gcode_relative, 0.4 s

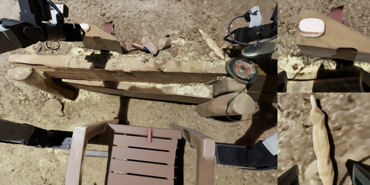R 571 -436 101, 58 30 -76, 33 -94 -12, 64. L 485 359 181, 75 0 -66, 0 -100 0, 87. Camera 60 1 564, 34 6 -94, 8 -100 -4

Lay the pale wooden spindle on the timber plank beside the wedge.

T1 G91 G1 X20.7 Y11.3 Z-16.7 A-6.5 B0.4 C4.8 S65.6
T2 G91 G1 X0.0 Y0.0 Z0.0 A0.0 B0.0 C0.0 S87.8
